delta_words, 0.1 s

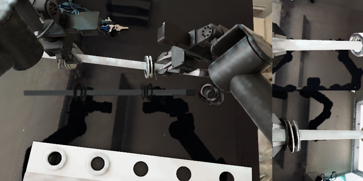R 102 741 348, -56 83 4, 5 -1 100, 22. L -139 702 357, 28 96 0, -5 1 -100, 21. Camera 857, 4 94 35, 100 -4 0

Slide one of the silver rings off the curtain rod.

R right 39 up 5 near 16 tipright 9 close 22 L right 36 down 39 near 14 tipnear 1 cw 1 tipright 9 close 21
